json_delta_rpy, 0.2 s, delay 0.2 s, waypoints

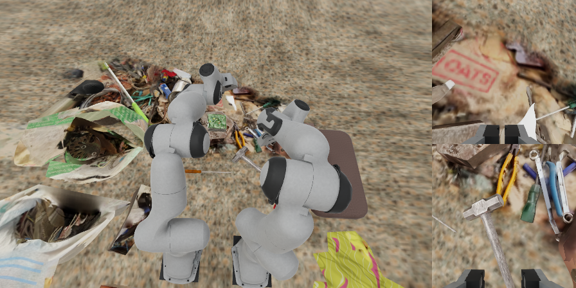R 476 -226 199, -8 25 -97, 53 -81 -25, 28. L 770 33 205, 35 -23 -91, 16 -94 30, 4. Camera -118 13 1224, 48 2 -88, 7 -100 1

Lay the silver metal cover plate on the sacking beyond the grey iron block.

{"right": {"position": {"x": 0.2, "y": 0.0, "z": 0.0}, "rotation": {"roll": -0.2, "pitch": -0.1, "yaw": 0.2}}, "left": {"position": {"x": 62.3, "y": -1.3, "z": -32.2}, "rotation": {"roll": 2.0, "pitch": -1.4, "yaw": -1.0}, "grip": 0.00}}
